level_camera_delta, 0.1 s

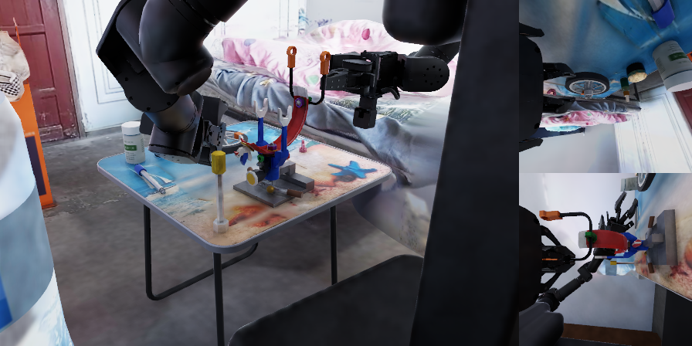R 146 224 989, -75 -2 -66, 66 0 -75, 5. L -103 379 1069, 15 41 90, 19 -91 38, 44. Camera 461, 0 40 92, 100 0 0

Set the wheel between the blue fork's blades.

R500500500500500500495 L497506501498498498501
